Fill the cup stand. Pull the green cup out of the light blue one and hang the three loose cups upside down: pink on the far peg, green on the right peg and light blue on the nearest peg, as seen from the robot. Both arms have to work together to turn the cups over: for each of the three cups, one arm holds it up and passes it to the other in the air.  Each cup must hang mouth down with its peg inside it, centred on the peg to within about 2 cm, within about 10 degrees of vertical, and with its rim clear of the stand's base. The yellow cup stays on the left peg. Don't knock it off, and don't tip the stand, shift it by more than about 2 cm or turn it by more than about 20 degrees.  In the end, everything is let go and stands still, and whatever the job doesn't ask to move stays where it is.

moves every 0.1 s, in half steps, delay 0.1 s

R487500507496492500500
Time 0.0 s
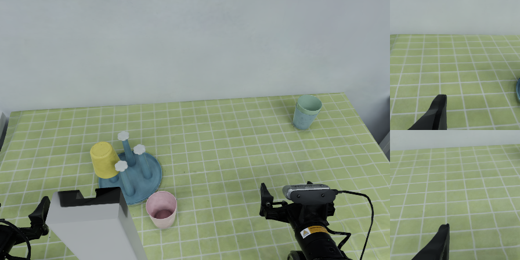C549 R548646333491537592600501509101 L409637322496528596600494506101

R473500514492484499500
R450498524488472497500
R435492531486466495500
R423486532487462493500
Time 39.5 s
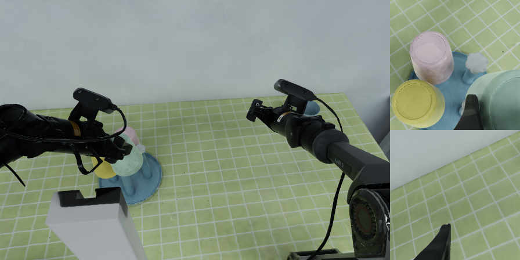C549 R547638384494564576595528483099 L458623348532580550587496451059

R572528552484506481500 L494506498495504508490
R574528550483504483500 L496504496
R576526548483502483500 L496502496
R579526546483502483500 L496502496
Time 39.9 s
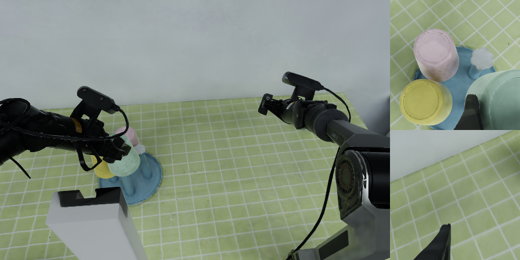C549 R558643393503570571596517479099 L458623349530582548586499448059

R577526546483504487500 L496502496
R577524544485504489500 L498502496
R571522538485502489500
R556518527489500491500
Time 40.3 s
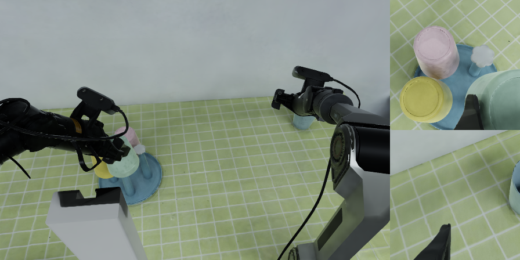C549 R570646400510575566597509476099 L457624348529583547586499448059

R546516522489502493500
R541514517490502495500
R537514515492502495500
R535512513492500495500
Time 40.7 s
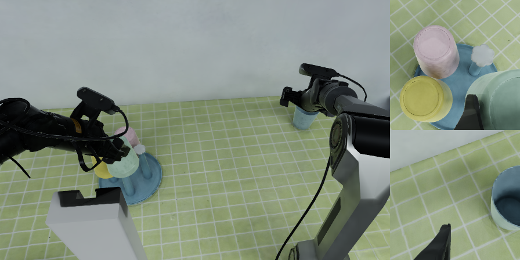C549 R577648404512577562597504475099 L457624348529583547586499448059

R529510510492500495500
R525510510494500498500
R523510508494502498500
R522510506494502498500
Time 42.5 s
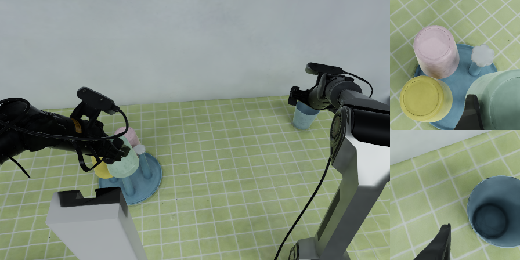C549 R584651407515580559597500475099 L457624348529583547586499448059

R508540529 L520500532
R513560541 L530502547
R514568549 L536504555
R512554545 L530504547
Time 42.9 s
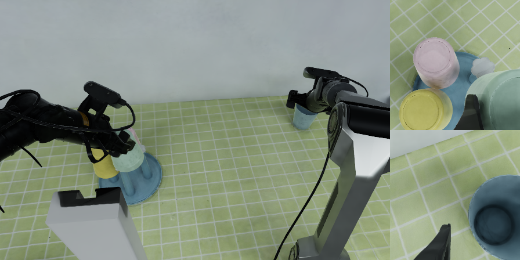C549 R585659411515581557597500475099 L461623353529583547586499448059

R510526531 L530518547
R505504516 L532532549
R503490510506500498500 L527554540
R503490508 L518570530
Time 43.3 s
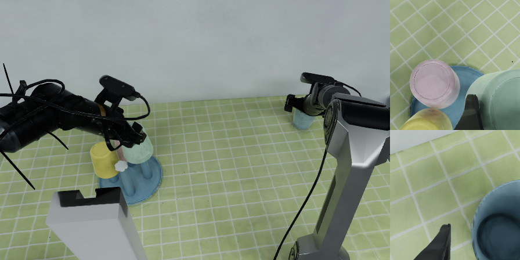C549 R586665414515581556597500475099 L465627360529584546586499448059

R501490508 L509574515
R501490508 L504574504
R502492506 L502566500
R502494504 L502548500
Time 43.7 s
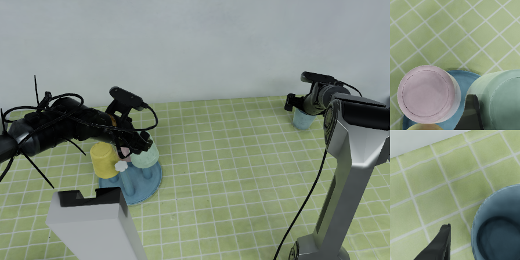C549 R586664415515581557597500475099 L467637363529583547586499448059

L500540500
L500534500
L500532500
L498532500
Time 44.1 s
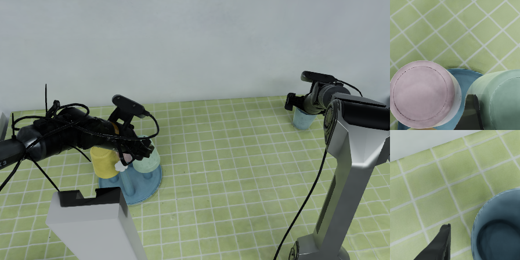C549 R587664415515580558597500475099 L467643363529583547586499448059

L498530498
L498530498
L498530498
L498526498
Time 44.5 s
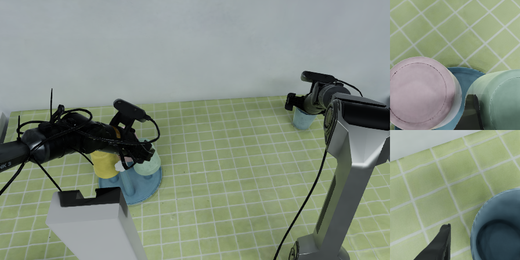C549 R587664415515580558597500475099 L467646363529583547586499448059

L498520498
L498514498
L498512498
L498512496
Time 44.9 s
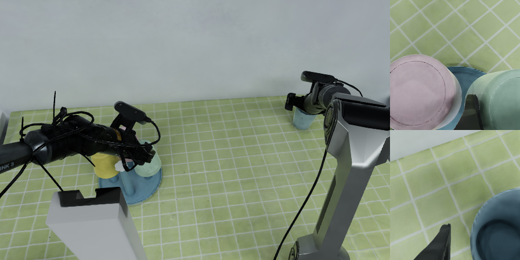C549 R587664415515580558597500475099 L467647363529583547586499449059

L498510498
L498506498
hold
L498504498
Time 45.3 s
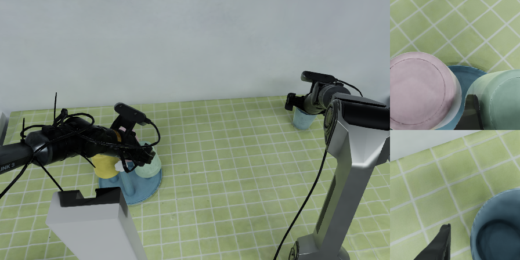C549 R587664415515580558597500475099 L467648363529583547586499449059

L498504498
hold
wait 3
R498500500500500500463 L500502498498500502514
R498500500500500500462 L500502498498500502511
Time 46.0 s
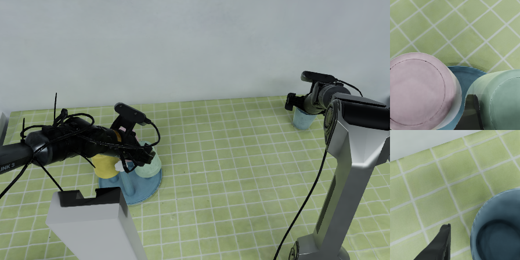C549 R587664415515580558597500475092 L467648363529583548586499448060

R500500500500500502476 L500502498498500502508
R498500500500500502488
R500500500500500500488 L500496500
R500500500500502500488 L500496502
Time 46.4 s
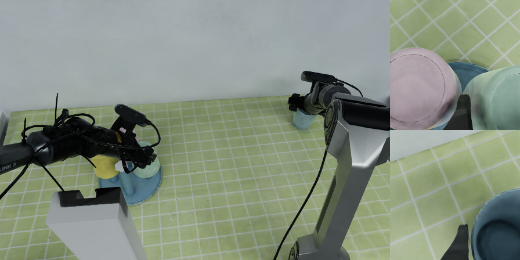C549 R587664415515580558597500475074 L467649363529584546586499448069

L502496502
L502494502
L500468500
L498442498
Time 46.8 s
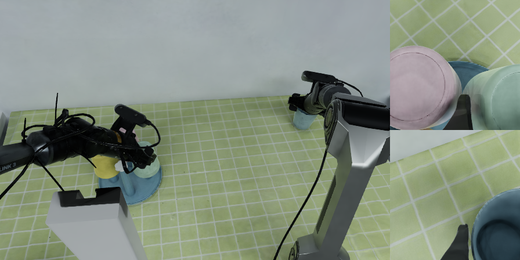C549 R587664415515580558597500474074 L467649362528584546586499449069

R498476500 L499416488505494488500
R498450500 L500398476508486479500
R482428495502498502490 L503410466509478469500
R467418487506498504490 L507428460507476462500
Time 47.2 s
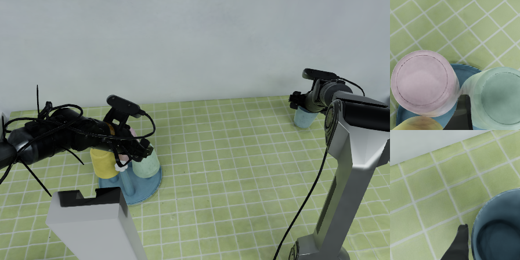C549 R587660415516580558597500474075 L466638361531582549588495453069

R469442487 L507458468504482470500
R451462480505500506490 L507466468505482468500
R436480469505500510490 L507464464505480462500
R423486460507500513490 L507460458504478454500
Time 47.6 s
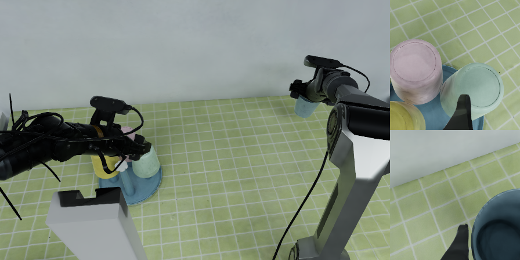C549 R582649413514577562597502475075 L466631355537576554591481464069

R423480462511498513490 L507458458504478452500
R425476464513498513490 L509458461502478450500
R425476464513498513490 L509460459500480448500
R423478462513498515490 L507462460500482448500
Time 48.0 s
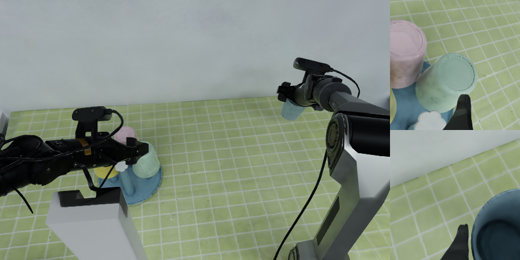C549 R570645407509575566597509476075 L466626349546565560588459476069

R423480460515498517490 L505462460500482448500
R425480458515498517490 L503462460498484448500
R425480458515498517490 L503462460496486448500
R425480456515498519490 L501464460496488448500
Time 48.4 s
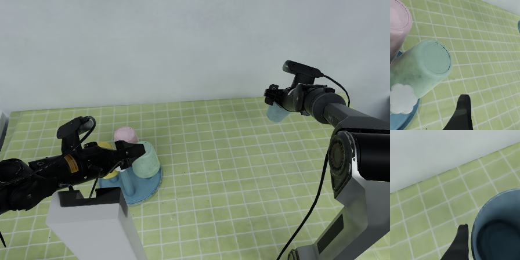C549 R558640400502570571596518479075 L466621343555553564576437487069

R427480456514496521490 L501464460496490448500
R427480454513494519490 L499464462494490445500
R429480454512494521490 L497464462492492445500
R428480452512496523490 L495464463492494445500
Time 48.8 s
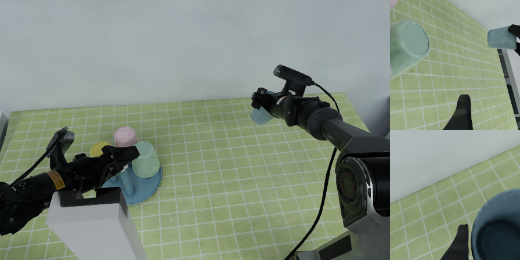C549 R546636392494564576594529483075 L465617336564539566557418494069

R430482452512496525490 L495466463490496445500
R430482450512496527490 L495466463490498447500
R432480450510494527490 L495466461490500447500
R432480448510492527490 L493466463492502449500
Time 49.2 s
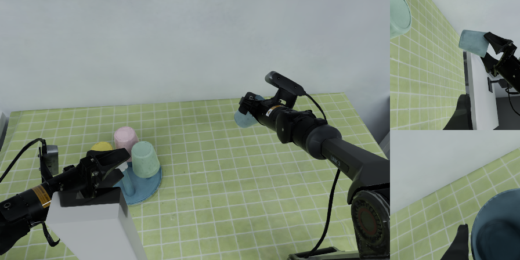C549 R534632384483557580590543488075 L463613331570525567531405503069

R432480448510492529490 L493466465492504451500
R434480447507492533490 L494470469493504459500
R434480447507490535490 L496474474495504465500
R436480445505490537490 L497480482500504478500
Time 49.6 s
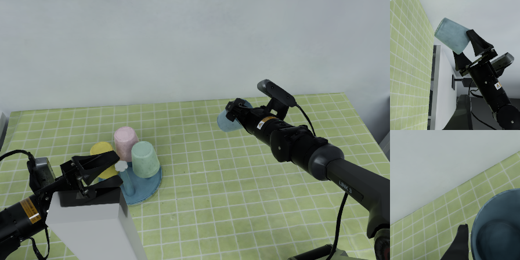C549 R523627375471550582583556496075 L462610326574512566508401509069

R436480445505488537490 L497486490501502488500
R436478445503486536490 L498488494502502494500
R436478445503484536490 L498490496
R436478443501484536490 L498492496
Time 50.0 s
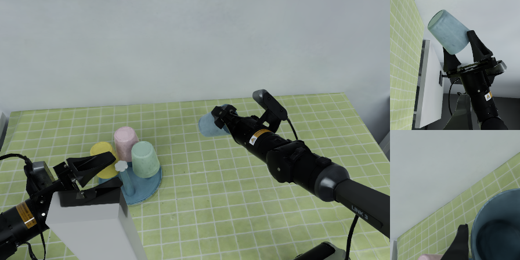C549 R513622366457540581570572502075 L462608325576508565501401511069

R438478443499482538490 L498492498
R439476441497482538490 L498494500
R439476441497480540490
R439476439495478538490
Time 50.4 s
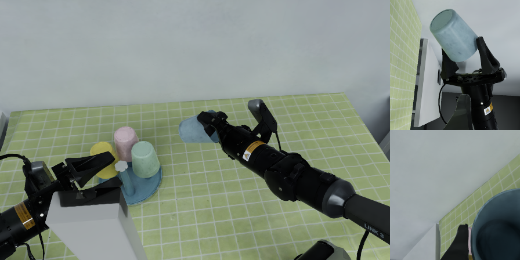C549 R503617356442530576552585507075 L462607324576507565501400509069

R441474439493478540490
R441474437491478539490
R443474437489478539490
R461484457492484527490
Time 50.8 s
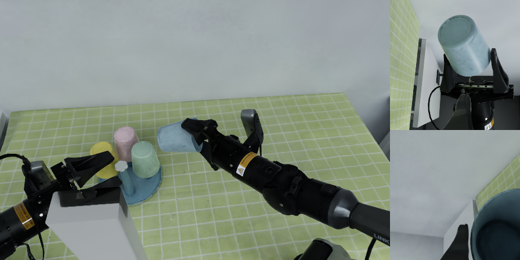C549 R494612346428518567532594509075 L462607324576506565500400509069

R469486463490486525490
R471488464490486523490
R469488461492486521490
R476490470495488516490
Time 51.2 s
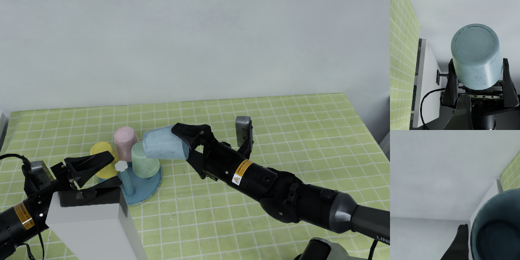C549 R489609339421511560517598506075 L462607324576506565500400509069

R482494476495490514490
R485496481493492511490
R485498481493492509490
R485500481495492508490
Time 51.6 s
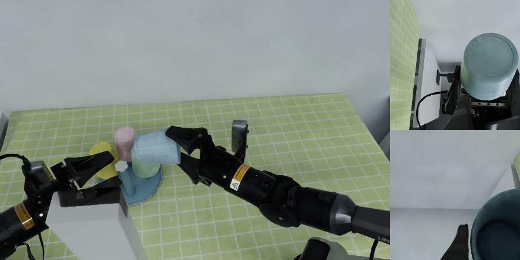C549 R486606336417506555509600503075 L462607324576506565500400509069

R485500483495494508490
R485500483497494508490
R487502485495494508490
R491506491496496506490
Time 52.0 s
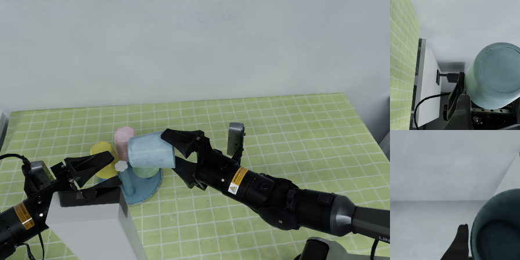C549 R484604332415502552504600502075 L462607324576506565500400509069

R494510496
R494512498
R496514500
R496514500
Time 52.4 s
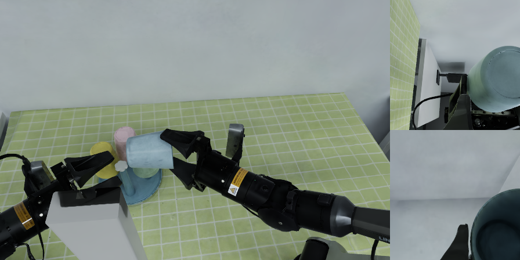C549 R484604332414500551501600501075 L462607324576506565500400509069

R496514500
R496510500
R498506500
hold
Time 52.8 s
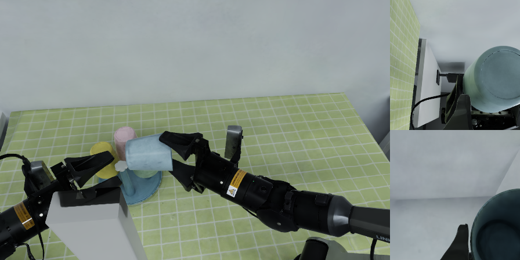C549 R483605331414501551502600500075 L462607324576506565500400509069

hold
hold
hold
L511502513500498500513
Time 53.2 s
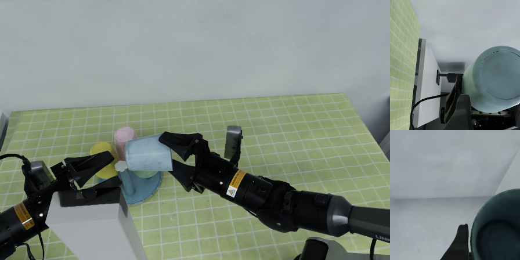C549 R483605331414501550502600500075 L462607324576506565500400509069

L520502524502498500514
L526504532502498502508
L526500530
L524494526
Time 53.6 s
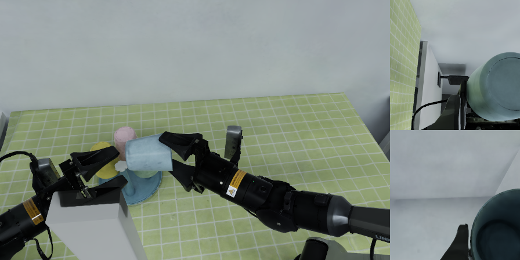C549 R483605331414501551502600500075 L464609327575506565501400509082

L520492522502498500500
L518494520
L516494519
L519494518
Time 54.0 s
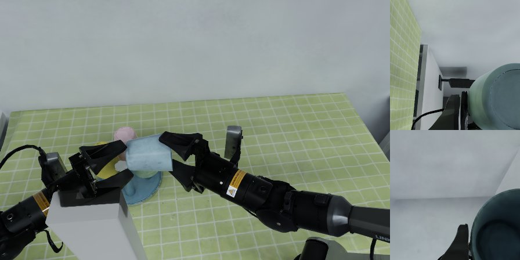C549 R483605331414501551502600500075 L466609331574507566502400508082

L519494516502500500500
L513494511
L509494509
L508494505
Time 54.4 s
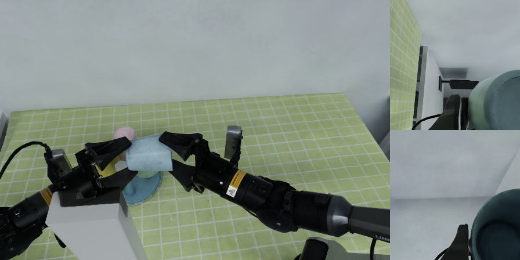C549 R483605331414501551502600500075 L468609332574506567502400507082

L508496505
L506496504
L506496504
L506496502
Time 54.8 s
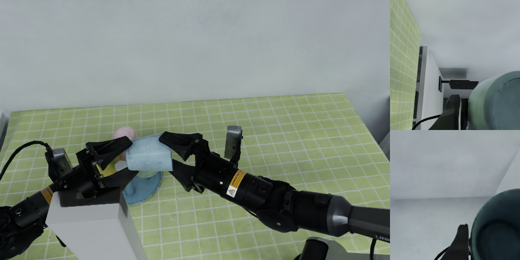C549 R483605331414501551502600500075 L468608333574506567502400507082

L504496502
hold
hold
hold
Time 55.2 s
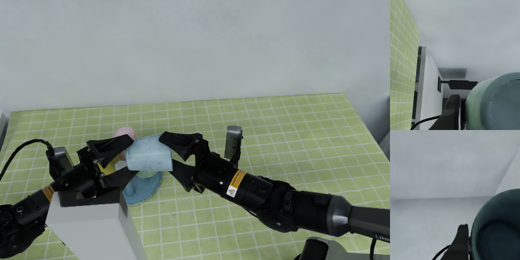C549 R483605331414501551502600500075 L469608333574506567502400507082

hold
L500500498500500500463
L500500498500500500463
L500502498500500500477
L500500500500500500488
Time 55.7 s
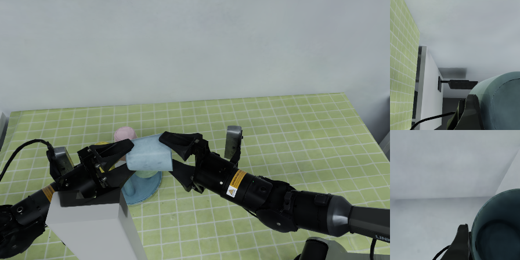C549 R483605331414501551502600500075 L469608333574506567502400507058

L500500500500500500488
L500500500500500500488
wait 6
R500500500500500500526
R500500500500500500526
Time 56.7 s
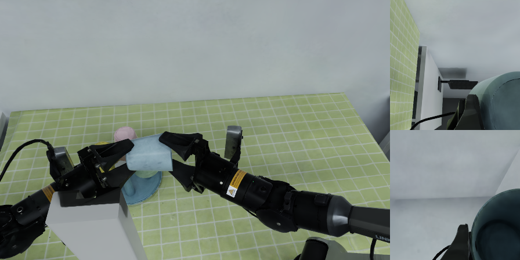C549 R483605331414501551502600500078 L469608333574506567502400507058

R500500500500500500518
hold
hold
hold
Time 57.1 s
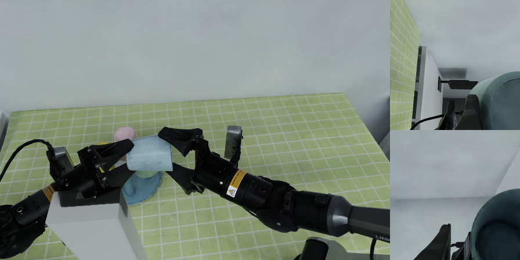C549 R483605331414501551502600500099 L469608333574506567502400507058

hold
R512500501500502500500
R522500500
R541500495500506500500
R555500494500508498500
R563502493500510496500 L498502504503500508490
R565504493498512496500 L494506505505498516490
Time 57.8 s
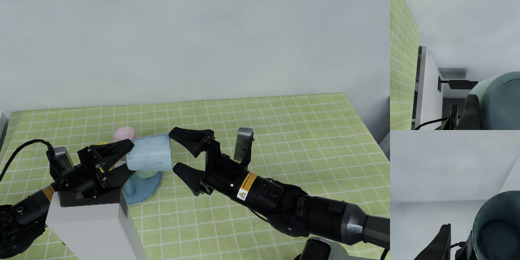C549 R489605331415500553500600500099 L469608333574506567502400507058

R563506489498512496500 L491510511510498529490
R561508489498512496500 L487514515511496539490
R543508493500508496500 L482514519513496543490
R524508498 L482512519514498547490
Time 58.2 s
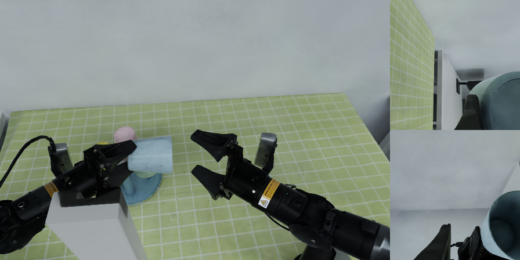C549 R499604329418500558501600501099 L468610335572515567518402503058

R510504501 L480510518512498547490
R506504500 L481508516514500547490
R506504500 L479508514512502547490
R506504500 L479508512512504547490
